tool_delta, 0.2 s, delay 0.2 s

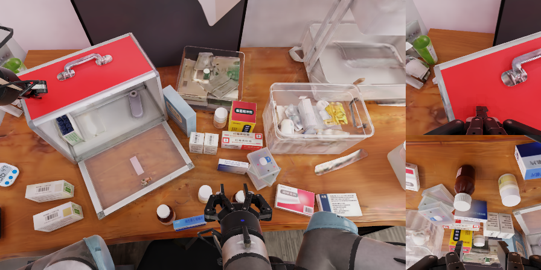R 85 575 142, 3 65 76, -100 5 -1, 50. L -395 492 352, -8 87 48, 99 1 16, 0. Camera 753, 2 89 45, 100 -2 0

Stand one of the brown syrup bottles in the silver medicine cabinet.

R497467495506491512499 L497500501500499500499
